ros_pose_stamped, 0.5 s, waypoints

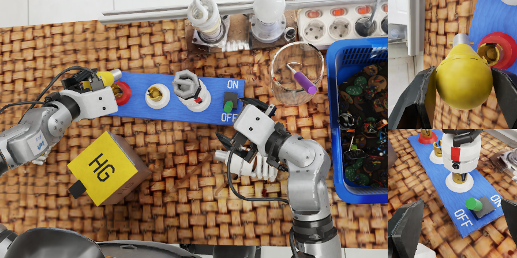R 279 -131 101, 47 76 -45, 85 -53 -1, 73. L 350 144 100, 62 -19 -76, -78 -14 -61, 52. Camera 145 -202 853, 15 19 -97, 4 -98 -18
right_pose: {position: {x: 0.2785, y: -0.1307, z: 0.1011}, orientation: {x: -0.747, y: -0.410, z: -0.456, w: 0.257}}
right_gripper: {position: 0.0731}
left_pose: {position: {x: 0.3495, y: 0.1445, z: 0.1004}, orientation: {x: -0.687, y: 0.639, z: -0.311, w: 0.152}}
left_gripper: {position: 0.0516}

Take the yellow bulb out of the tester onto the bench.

right_pose: {position: {x: 0.2785, y: -0.1305, z: 0.1014}, orientation: {x: -0.747, y: -0.410, z: -0.456, w: 0.257}}
right_gripper: {position: 0.0717}
left_pose: {position: {x: 0.3789, y: 0.1862, z: 0.0943}, orientation: {x: -0.847, y: 0.359, z: -0.367, w: 0.140}}
left_gripper: {position: 0.0405}
